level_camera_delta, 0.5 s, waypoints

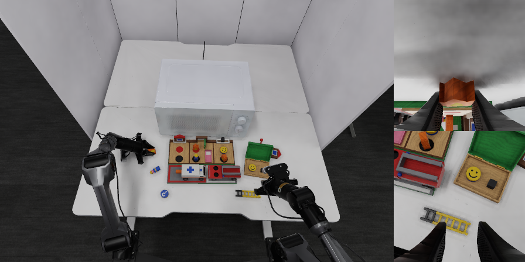R 300 880 307, -13 85 52, 97 0 25, 31. L -203 1055 526, 70 70 13, -18 -1 98, 27. Camera 1073, 2 85 52, 100 -2 0

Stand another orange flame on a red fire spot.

R500500501499501500501 L516462501529526534489
